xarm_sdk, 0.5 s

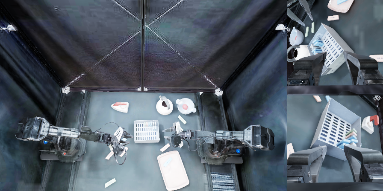R 67 -145 119, 15 81 -56, 84 19 50, 33. L 24 72 148, 7 -75 -66, -63 48 -61, 33. Camera -211 -2 1252, 44 0 -90, 1 -100 1
right.set_servo_cartesian([67.5, -144.7, 118.6, 138.2, -41.1, 133.4])
right.set_gripper_position(452)
left.set_servo_cartesian([23.9, 72.3, 148.3, -137.3, -26.0, -149.5])
left.set_gripper_position(462)

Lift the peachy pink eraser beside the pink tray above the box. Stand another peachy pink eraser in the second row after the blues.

right.set_servo_cartesian([39.5, -161.4, 109.5, 150.4, -29.1, 132.4])
right.set_gripper_position(526)
left.set_servo_cartesian([-5.5, 120.9, 141.8, -137.7, -11.6, -162.0])
left.set_gripper_position(477)
